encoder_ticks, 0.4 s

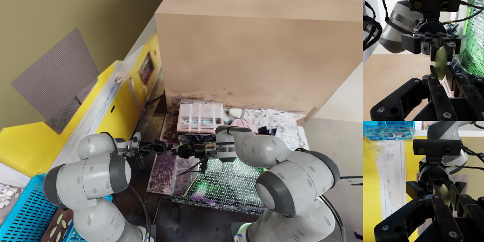R joints 52 2 -30 -148 109 100 -60, 376 96 281, 0 100 0, 0 0 100, 18. L joints -40 5 52 -146 -82 80 62, 405 109 280, 0 -100 -1, 0 1 -100, 19. Camera -77 33 1129, 62 1 -79, -2 -100 -3
2643,2076,1702,367,3292,3181,1364,18,1589,2110,2637,388,1115,2964,2748,19

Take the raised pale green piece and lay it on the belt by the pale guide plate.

2643,2077,1702,368,3294,3182,1364,0,1588,2110,2636,388,1114,2965,2748,32
